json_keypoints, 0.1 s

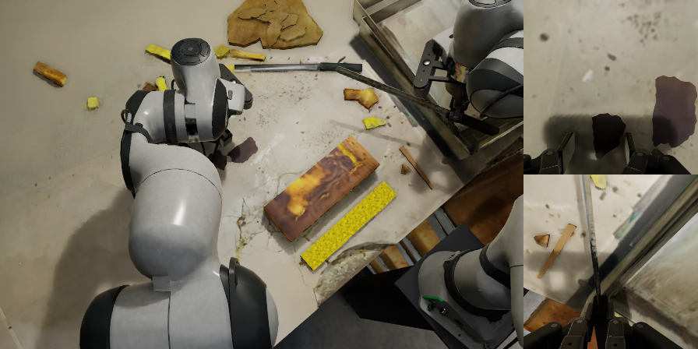R 280 -539 136, -25 -15 -96, 51 -86 0, 17. L 632 -96 15, -1 0 -100, -100 -4 1, 58. Camera 233 58 943, 24 -19 -95, -61 -79 0
{"right": {"points": [309.6, -521.3, 251.3, 270.5, -523.4, 136.4, 289.2, -555.4, 136.6]}, "left": {"points": [632.8, -95.7, 135.3, 593.0, -97.8, 15.5, 671.3, -94.3, 15.1]}}

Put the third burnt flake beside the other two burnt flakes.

{"right": {"points": [309.4, -521.6, 251.4, 274.6, -530.9, 136.5, 284.7, -548.2, 136.6]}, "left": {"points": [632.6, -96.5, 138.2, 593.4, -97.3, 18.4, 670.8, -93.9, 18.1]}}
